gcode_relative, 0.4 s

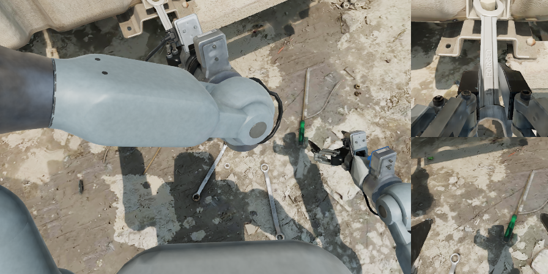R 412 -336 351, 77 21 -61, 25 -97 -2, 101. L 539 66 649, 82 37 -43, 41 -91 -1, 17. Camera 101 13 1185, 36 -1 -93, -4 -100 0

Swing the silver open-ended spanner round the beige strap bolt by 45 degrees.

T2 G91 G1 X-0.2 Y0.5 Z-1.5 A0.1 B-0.1 C0.0 S49.6
